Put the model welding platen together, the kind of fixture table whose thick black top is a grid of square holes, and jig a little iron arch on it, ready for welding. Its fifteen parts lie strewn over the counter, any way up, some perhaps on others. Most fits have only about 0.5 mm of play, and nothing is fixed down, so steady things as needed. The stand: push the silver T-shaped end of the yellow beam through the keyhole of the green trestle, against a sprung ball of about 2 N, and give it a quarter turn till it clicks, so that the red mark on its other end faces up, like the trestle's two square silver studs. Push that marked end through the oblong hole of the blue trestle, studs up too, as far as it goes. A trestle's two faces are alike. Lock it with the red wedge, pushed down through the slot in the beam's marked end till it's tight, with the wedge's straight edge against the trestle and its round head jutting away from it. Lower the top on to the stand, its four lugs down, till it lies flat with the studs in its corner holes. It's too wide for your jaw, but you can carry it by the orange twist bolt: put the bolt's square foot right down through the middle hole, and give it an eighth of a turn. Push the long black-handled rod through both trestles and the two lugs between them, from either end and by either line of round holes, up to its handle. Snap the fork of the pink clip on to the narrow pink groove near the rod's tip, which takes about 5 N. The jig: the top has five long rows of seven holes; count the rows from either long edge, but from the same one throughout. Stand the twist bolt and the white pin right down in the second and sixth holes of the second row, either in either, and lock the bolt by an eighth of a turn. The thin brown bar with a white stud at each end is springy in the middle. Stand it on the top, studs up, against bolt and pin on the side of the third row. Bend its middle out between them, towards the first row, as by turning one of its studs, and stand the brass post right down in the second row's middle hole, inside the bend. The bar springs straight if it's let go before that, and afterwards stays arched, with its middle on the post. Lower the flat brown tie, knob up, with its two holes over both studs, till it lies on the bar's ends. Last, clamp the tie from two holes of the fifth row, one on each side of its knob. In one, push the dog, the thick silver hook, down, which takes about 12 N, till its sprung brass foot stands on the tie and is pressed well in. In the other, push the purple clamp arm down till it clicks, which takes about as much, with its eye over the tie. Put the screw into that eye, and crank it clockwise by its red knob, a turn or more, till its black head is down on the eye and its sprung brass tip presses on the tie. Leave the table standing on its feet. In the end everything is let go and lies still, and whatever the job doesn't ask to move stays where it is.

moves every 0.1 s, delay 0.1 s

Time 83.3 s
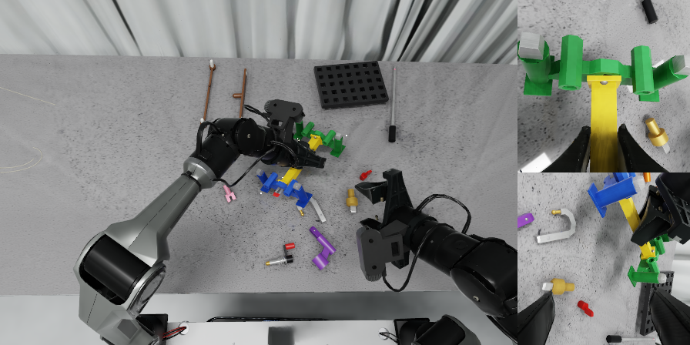C568 R545640291460573556482434573067 L525660326564572525571455446018

R507511492488514519500 L499510505513521510490
R505510493489515520500 L499510505513521510490
R504510493489515520500 L499510504513521510490
R502509494490515521500 L498510504513521509490
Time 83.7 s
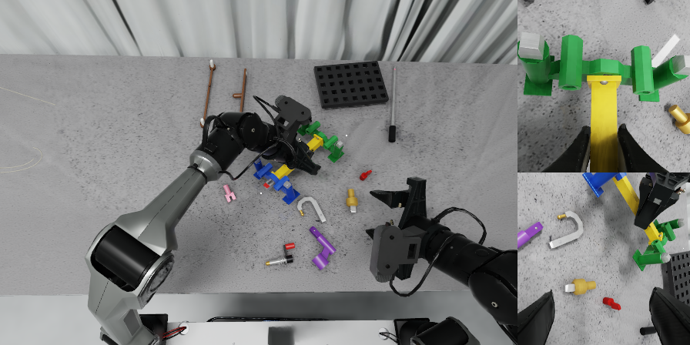C568 R550642288457570557506439579067 L525663329563575521560471426018

R501508495490515521500 L498510504513522509490
R500506497491515522500 L498510504512522509490
R500505498491515523500 L498510504512522509490
R500504499492515523500 L498509503511521509490
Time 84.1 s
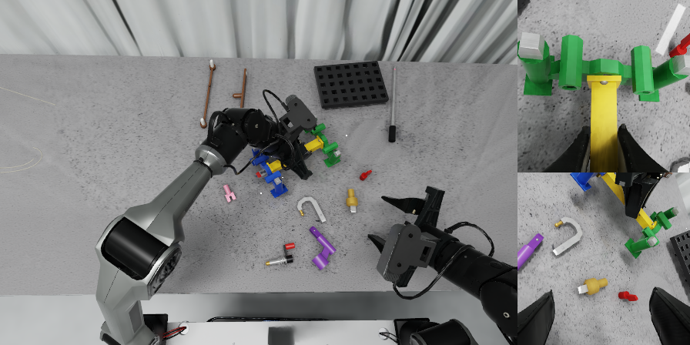C568 R553643287454565561530447579067 L524667331561577518543487411018

R499504499492515524500 L497508502511520508490
R499503500493515524500 L497506501508515507490
R500502501493515524500 L498503500505511505490
R500500503494514525500 L499500498502507503490
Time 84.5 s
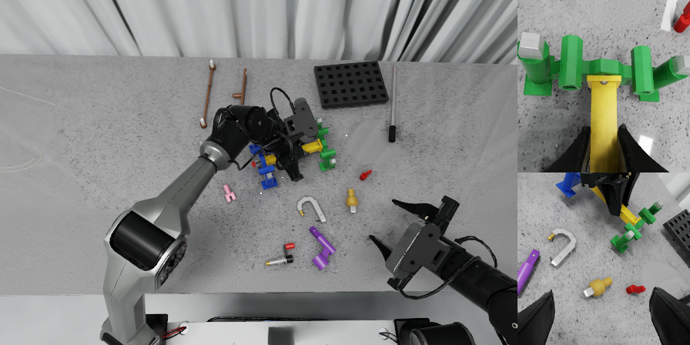C568 R555643286453557567553458574067 L524670333559579516528499404018

R500500504495514525500 L499499496501504502490
R500499504496514525500 L499498496
R500500504496513524500 L499497496
R499499505496510520500 L498497496
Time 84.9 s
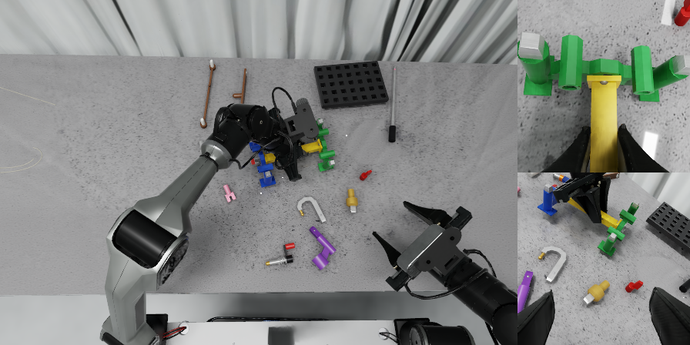C568 R558642286454547575571469563067 L524671333558580515526500403018

R499499505496509520500 L499497497
R499499506497509521500 L499497497
R498499505497507518500 L500497499
R496500505497505516500 L500496500
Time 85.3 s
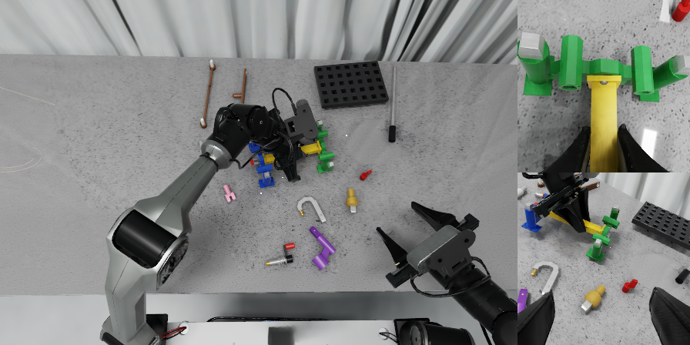C568 R560641287457541580581478555067 L523671332558580514525499403018

R496500504497503514500 L500497500
R495501504497502512500 L500498500
R494501503496500511500
R492502502496499509500
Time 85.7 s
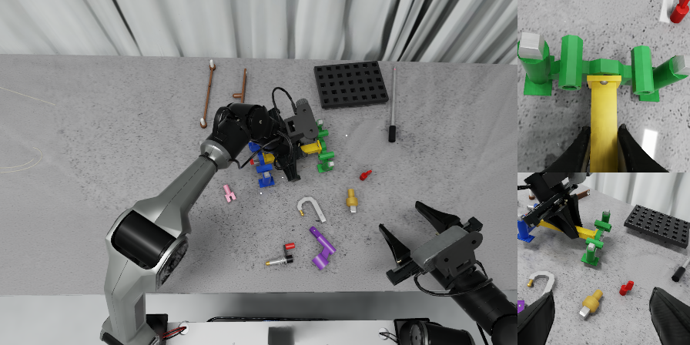C568 R561640287459538583584481551067 L523670332558580515525500403018

R492502502496498509500
R491502502496498509500
R491503502496498508500
R492503502496498507500
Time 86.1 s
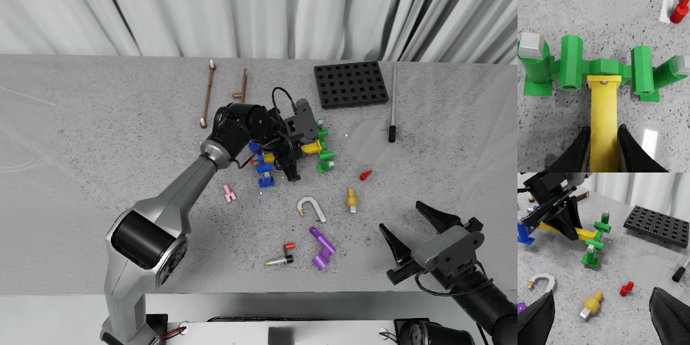C568 R560640287458537582585484551067 L523670332558580515525500403018

R494502502497499506500
R497500502499500504500
hold
hold
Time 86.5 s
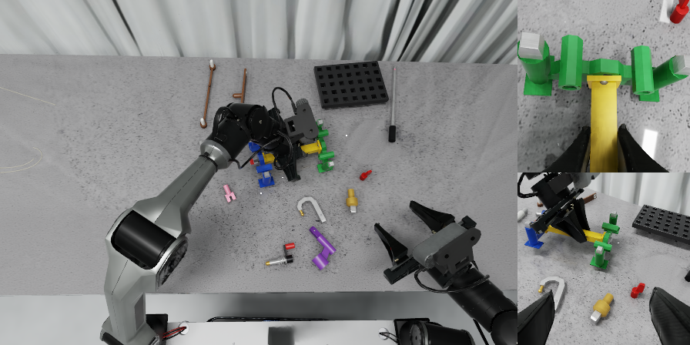C568 R558641288455537581585489552067 L523670332558580515525500403018

hold
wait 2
L500505500
L500509501499500499490
L500509501
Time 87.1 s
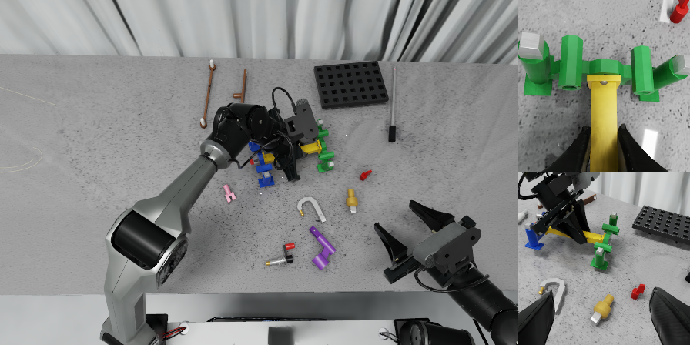C568 R558641288455537581585490552067 L523670332558580514524500403018

L501511501
L501513501
L501514501
L501515500
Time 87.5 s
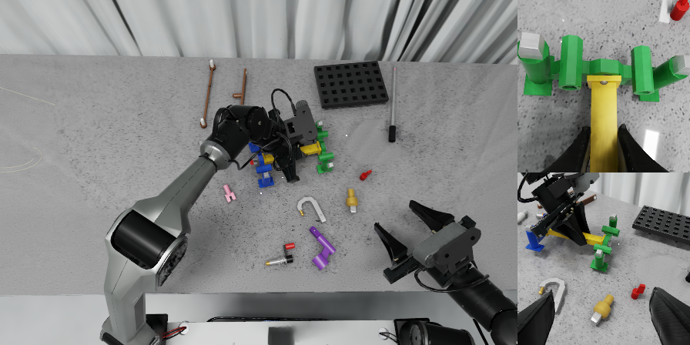C568 R558641288455537581585490552067 L523672332558580514523500403018

L501515500
L501514500
L501514500
L501512500
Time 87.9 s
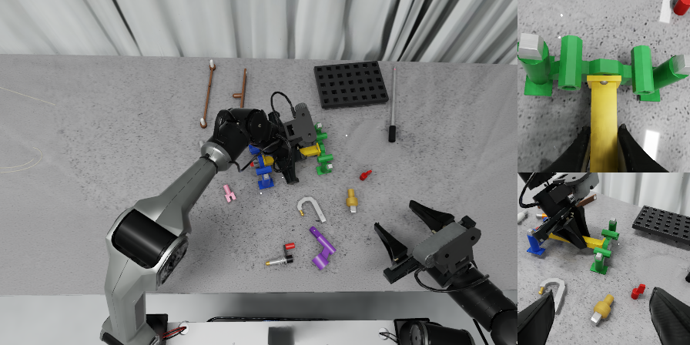C568 R558641288455537581585490552067 L523674332559580515523501403018

L501511500
L501510500
L500509499
L500509499
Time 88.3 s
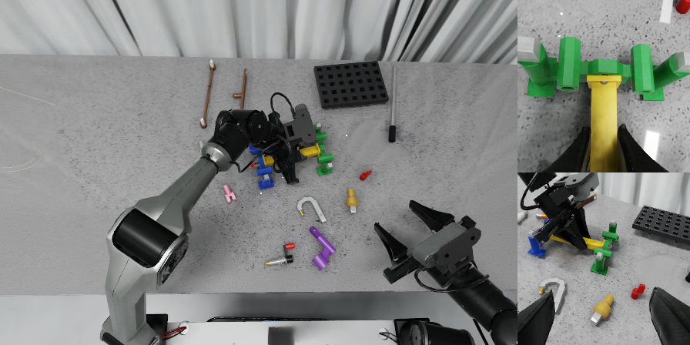C568 R558641288455537581585490552067 L523675332559580515524500403018

L501508499
L501507500
L500504500
hold
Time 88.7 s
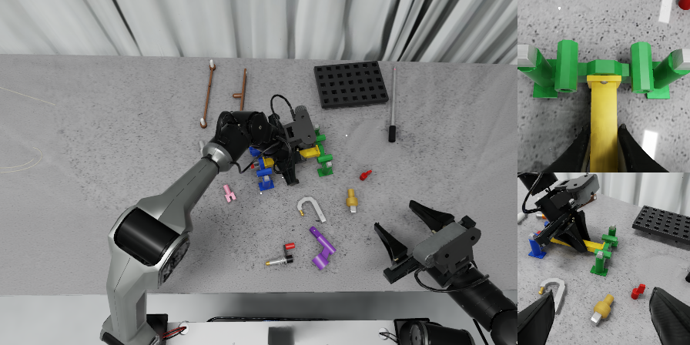C568 R558641288455537581585490552067 L524677332559580514524499403018

hold
hold
R502505505494501500500 L500501499499500500514
R504510510487502500500 L500500499499500500510
R506513515482503499500 L495493498499500501508
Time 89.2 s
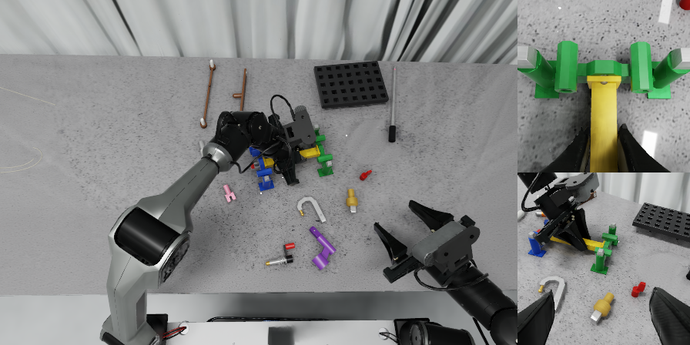C568 R559643289455542579585493552067 L524677332559580514524499403027

R507513518480504498500 L489486497
R507515521480505497500 L481477494499499501500
R507516523480506496500 L476472493500499500500
R507516523482507495500 L471470491499497499507
